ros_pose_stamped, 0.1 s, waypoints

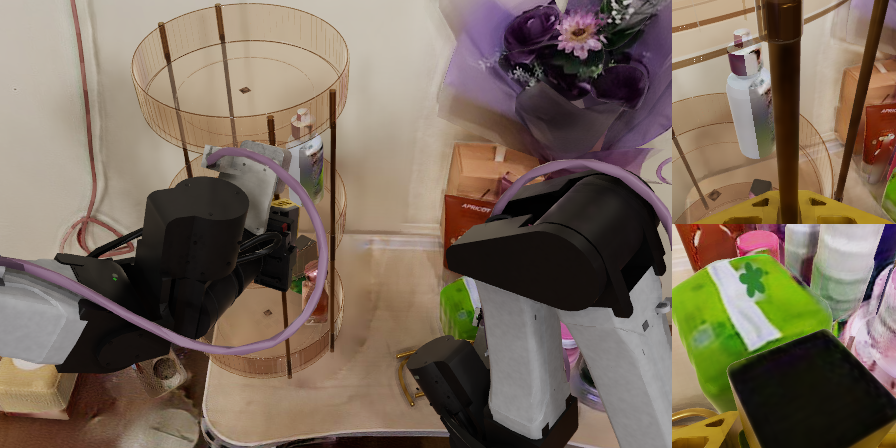R 283 -195 94, 87 -25 -42, -27 -96 1, 35. L 287 58 331, 91 -32 -24, -34 -94 -1, 5. Camera -225 -15 806, 72 2 -69, 3 -100 0
right_pose: {position: {x: 0.2829, y: -0.1950, z: 0.0941}, orientation: {x: 0.834, y: -0.112, z: 0.534, w: 0.081}}
right_gripper: {position: 0.0348}
left_pose: {position: {x: 0.2874, y: 0.0582, z: 0.3314}, orientation: {x: 0.776, y: -0.137, z: 0.607, w: 0.102}}
left_gripper: {position: 0.0055}

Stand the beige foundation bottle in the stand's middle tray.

right_pose: {position: {x: 0.2812, y: -0.1736, z: 0.1306}, orientation: {x: 0.849, y: -0.094, z: 0.516, w: 0.070}}
right_gripper: {position: 0.0281}
left_pose: {position: {x: 0.2860, y: 0.0590, z: 0.3239}, orientation: {x: 0.782, y: -0.143, z: 0.597, w: 0.102}}
left_gripper: {position: 0.0002}
